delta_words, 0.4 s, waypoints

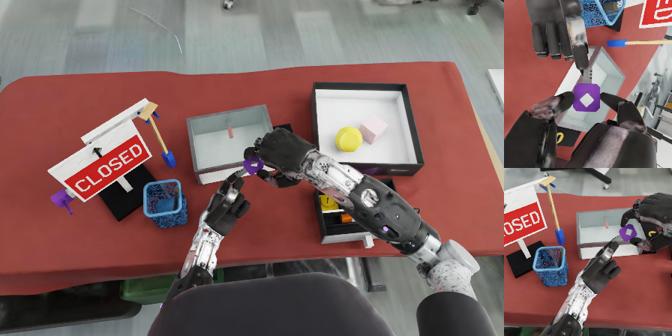R 0 592 316, -54 76 36, -59 -65 48, 32, tips 19 9 142, 21 67 146, 4 36 88, -12 31 84, -31 31 83. L -33 616 298, 42 -66 62, -9 65 75, 24, tips 14 20 140, 13 68 145, 15 37 84, 30 31 80, 47 27 75. Camera 766, -1 89 46, 100 1 0

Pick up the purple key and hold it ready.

R right 0 tipaway 0 close 11t500499500i500500500 L right 6 up 10 away 8 tipaway 0 open 4t500501500i500500500
